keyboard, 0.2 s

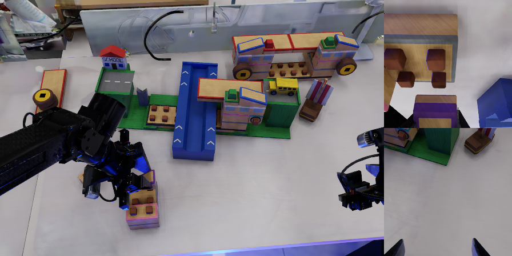R 307 532 266, -20 71 67, 96 0 28, 53. L -84 633 297, 50 87 4, -10 1 99, 31. Camera 710, 1 83 56, 100 -1 0

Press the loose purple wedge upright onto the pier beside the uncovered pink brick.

L> f5 w1 x31
